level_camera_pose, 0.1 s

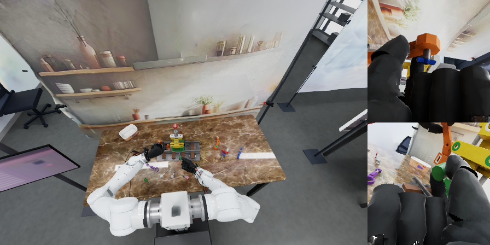R -44 1106 516, -45 -54 70, 60 -77 -20, 14, tips 15 -130 204, 19 -154 186, -24 -127 100, -12 -128 91, 9 -120 81. L -190 1026 600, 37 36 86, 71 -70 -1, 15, tips -18 131 201, -10 147 189, -28 125 101, -16 123 93, 2 118 87. Camera 1262, -2 79 62, 100 2 0
R489777379455446570560423480014t500500500i500500500m500500500r500500500l500500500 L453757400537536586571430499015t500500500i500500500m500500500r500500500l500500500

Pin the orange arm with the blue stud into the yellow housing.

R484773380464450579568428485000 L453757400537536586571430499000
